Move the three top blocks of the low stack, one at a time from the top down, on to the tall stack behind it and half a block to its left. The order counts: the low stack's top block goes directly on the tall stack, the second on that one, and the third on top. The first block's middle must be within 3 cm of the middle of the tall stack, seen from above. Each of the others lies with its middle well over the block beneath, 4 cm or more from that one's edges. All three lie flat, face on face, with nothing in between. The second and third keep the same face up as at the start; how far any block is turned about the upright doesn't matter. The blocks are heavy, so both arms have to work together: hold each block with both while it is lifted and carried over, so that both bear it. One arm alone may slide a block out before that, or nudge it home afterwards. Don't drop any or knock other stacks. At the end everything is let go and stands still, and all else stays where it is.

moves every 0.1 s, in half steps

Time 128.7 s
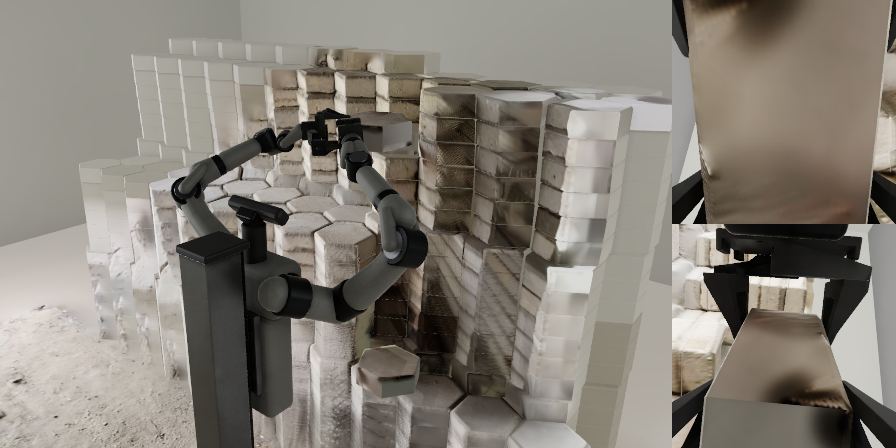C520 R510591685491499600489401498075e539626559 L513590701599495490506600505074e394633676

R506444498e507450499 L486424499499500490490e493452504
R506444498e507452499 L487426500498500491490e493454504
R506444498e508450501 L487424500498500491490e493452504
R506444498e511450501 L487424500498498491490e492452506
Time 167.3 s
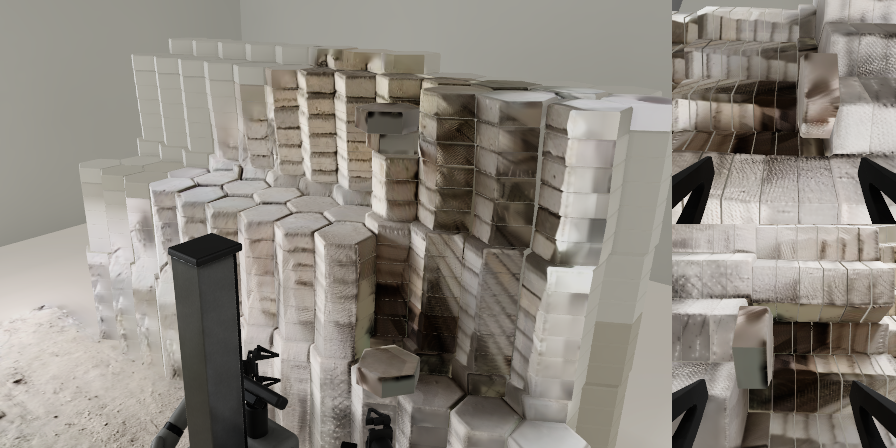C520 R526780608477501597500400501090e492835516 L458780676600498502502600499090e367835624

R530514535500496500500 L551516538501496502500
R528516542e547504515 L561518534501496502500
R525516544500496500500e547502515 L565522526500496503500
R522514544 L566526522500496503500
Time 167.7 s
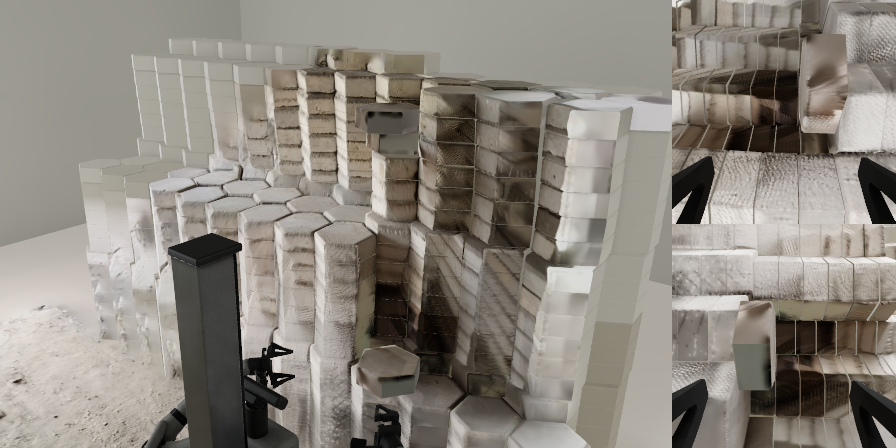C520 R532783616474500597501400501090e501834518 L469781684600497506503600500090e364827634

R523516549500496497500 L569528519501496504500
R525516550 L572528520501496504500
R523516554499496498500 L574528513500496503500
R520518557500494500500e559466504 L576530506498496504500
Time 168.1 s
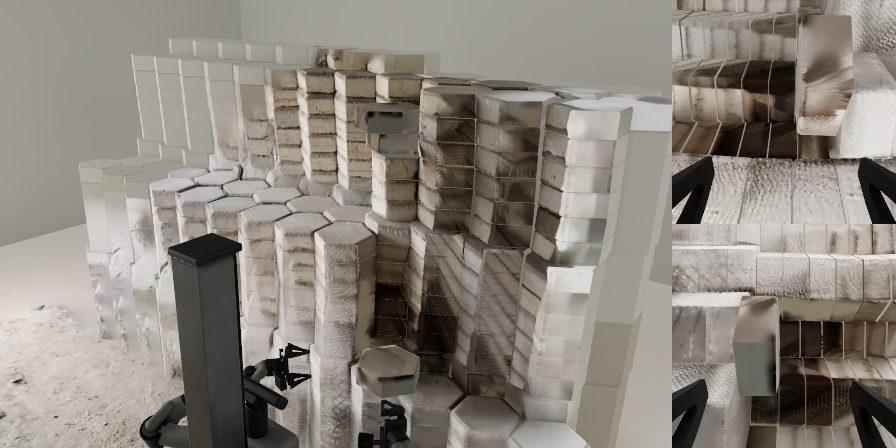C520 R536786627471500596501400500090e511831520 L483785689599497511503600500090e362815645

R518518555e555460503 L569530501500496506500
R515520561499496498500 L567528490501496504500
R513520568499496498500 L568528484501496502500
R512518569497496497500 L568534478500498503500
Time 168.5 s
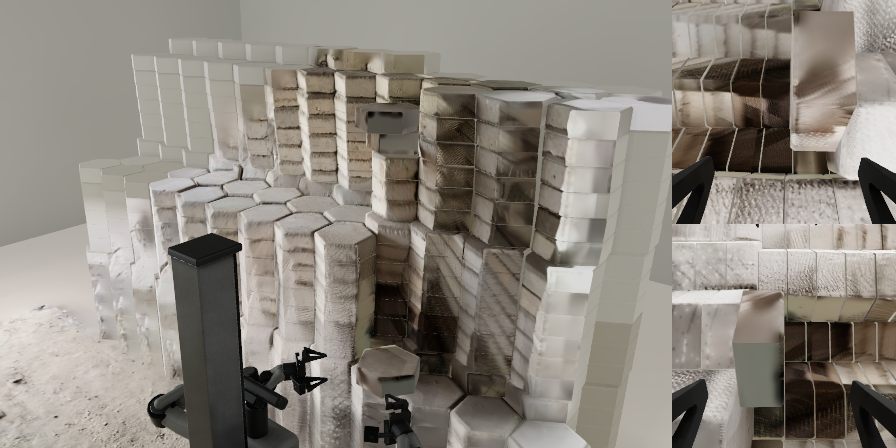C520 R539789638469500595502400500090e521824522 L494787688599497515502600501090e365806656

R508516567499496496500 L565534478500498503500
R512516569500496497500 L563526475501496502500
R510520570500496497500e570410529 L563532475498496501500
R510522567499496496500e566370533 L561532482
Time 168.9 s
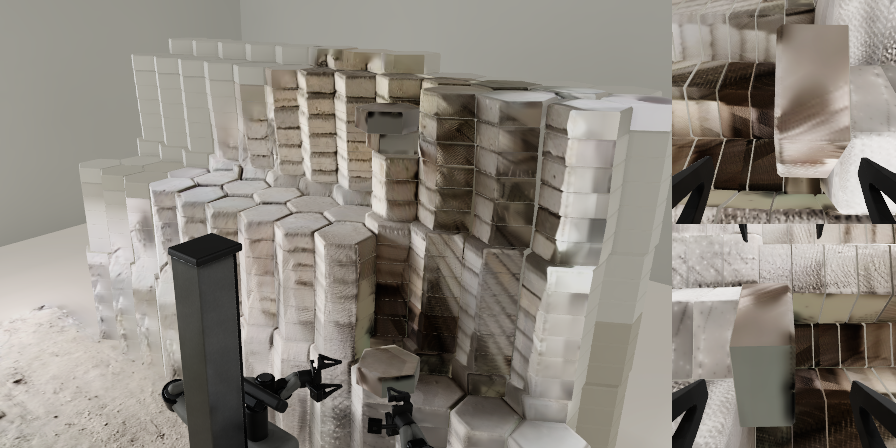C520 R542793653466499594503400500090e536807528 L508793684598498519502600501090e375799668

R505516561498496494500 L554526486500498503500
R506512550496498493500 L543520498
R502496530497498487500 L525512505
R497518534e509450547 L518512508e524470519
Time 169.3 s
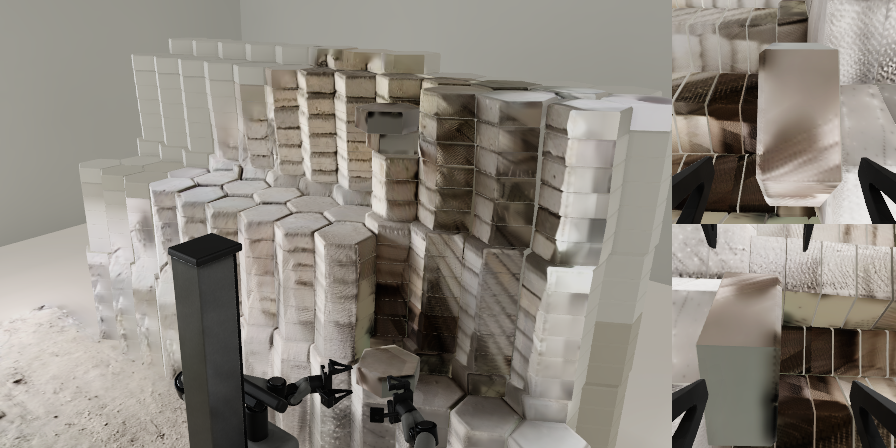C520 R543791662464499593497400498090e543775539 L515796683598499520501600500090e383794674

R502548527491500505500e510504533 L516510515e524468519
R510528523 L517498504
R507520518 L514498501
R503512516e506518513 L512506508
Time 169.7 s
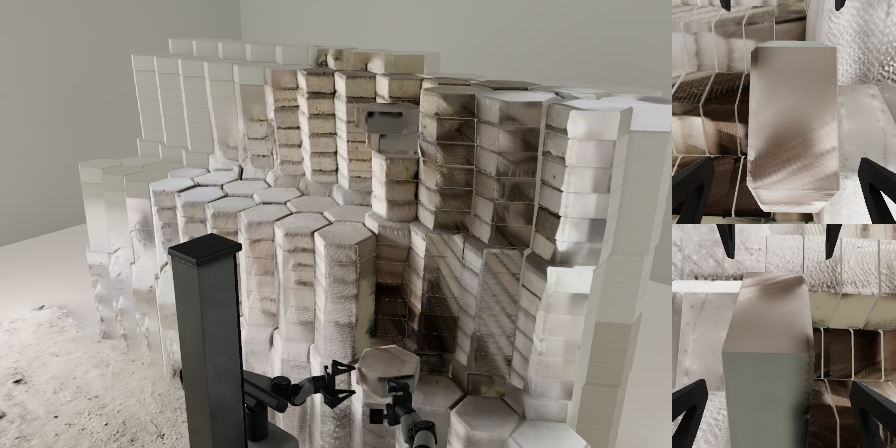C520 R543795667463501593499400500090e544775544 L518797684598499519501600501090e386790677

R505510512e505528506 L509508511
R506520510 L509508511
R506520513 L509508513
R503510516e505520512 L509508513
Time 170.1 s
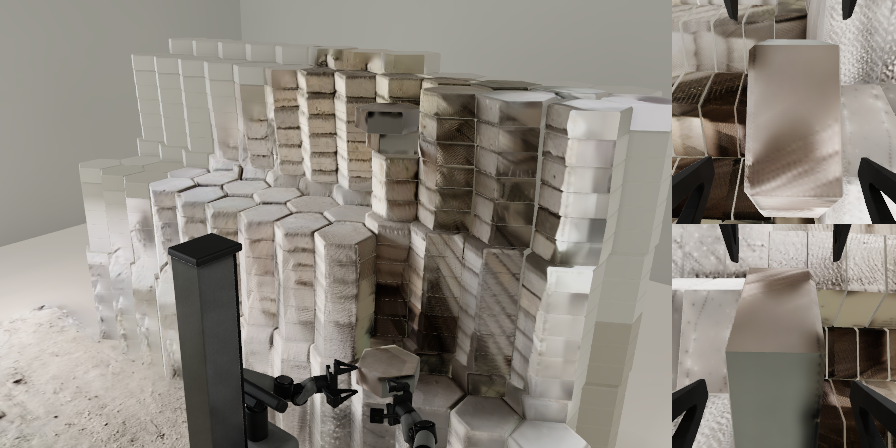C520 R543797669464501593499400501090e545777546 L520797685598499519501600501090e388789678

R503504510e503532500 L505508509
R506516500 L502506506e507492505
R506518498 L502508506e505492503
R504506499
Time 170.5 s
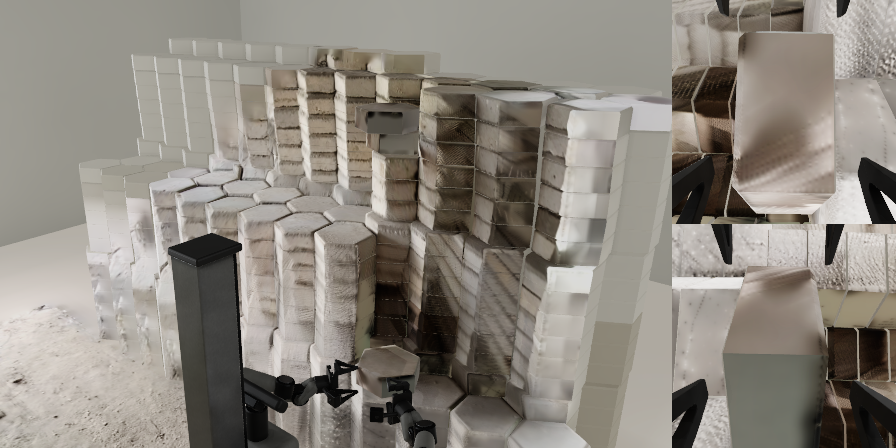C520 R544797671464501593499400501090e545780547 L520798687598499521501600500090e389788678

R504502499
R503502497
R502504499
hold
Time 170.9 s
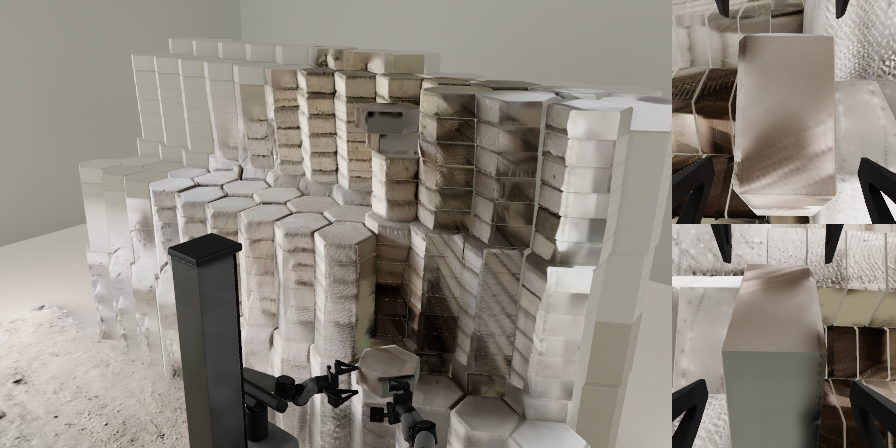C520 R544797670464501593499400501090e545780547 L520798686598499520501600500090e390788679

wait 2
R493504516501498502500 L515502508
R489504530501496502500 L530502514
R490506525 L526500515
R490506522e503524516 L520504511
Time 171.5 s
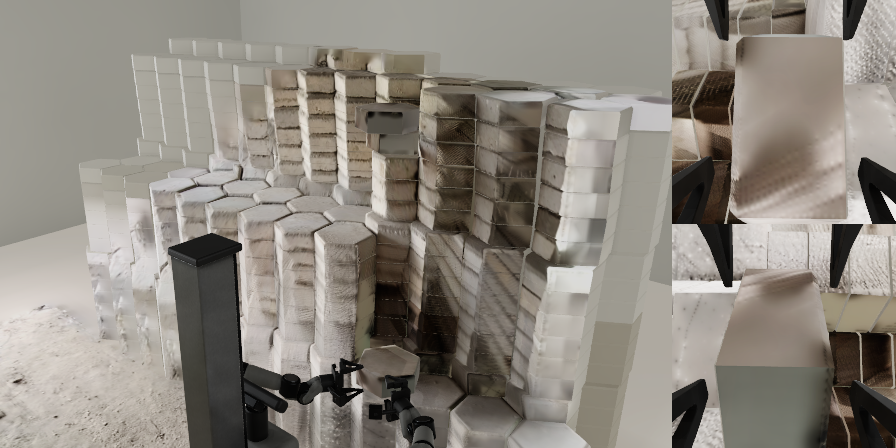C520 R542796675462500592499400500090e546778551 L525798687598499520501600501090e394786680

R494504521501498502500e505532515 L519504513500502500500
R499514520 L520504514
R500500500500500500500 L500500500 B500500500
R500500500 L500500500
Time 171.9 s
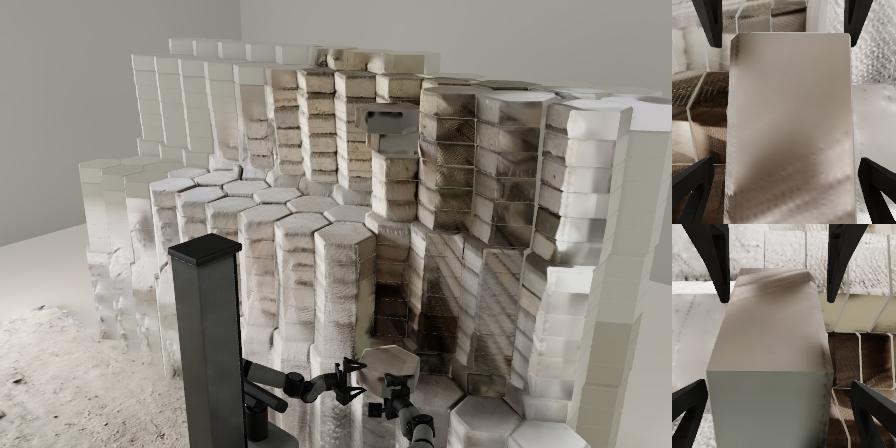C520 R542797676462500592500400500090e546778553 L527798689598499520501600501090e397785681

R504498499 L500502503
R498504504 L501500504
L501502504
L501502504
hold
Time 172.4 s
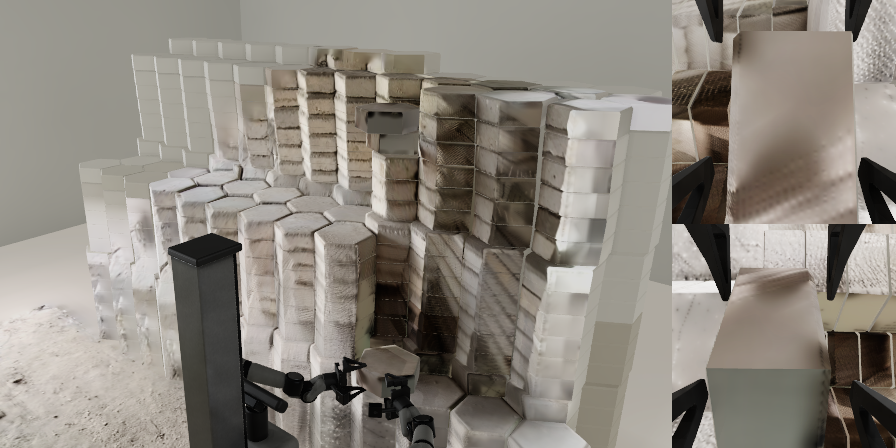C520 R542796675462500593500400500090e546779552 L527797689598499520501600501090e397785681

hold
hold
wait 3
R500504500 L497506500
R502508499 L497508500
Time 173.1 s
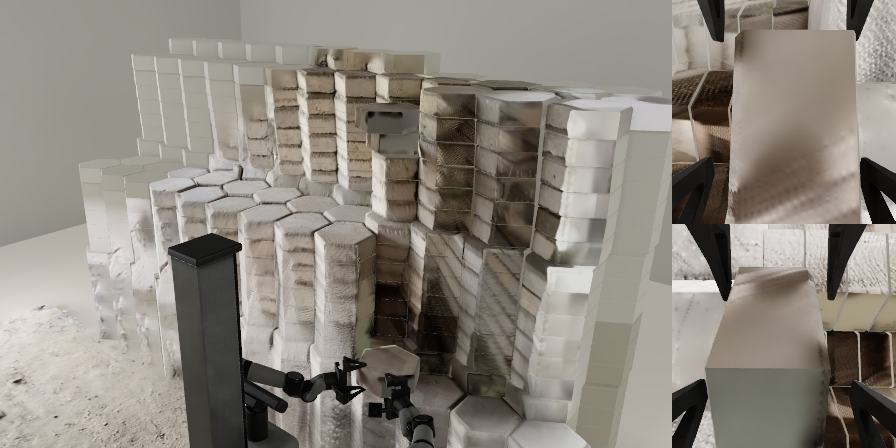C520 R542796676462500593500400500090e546779552 L527797689598499519501600501090e397785681

R502510496e502530493 L496512498
R502514496e501536492 L496514498
R505516496 L496510498
R506514498 L497510497
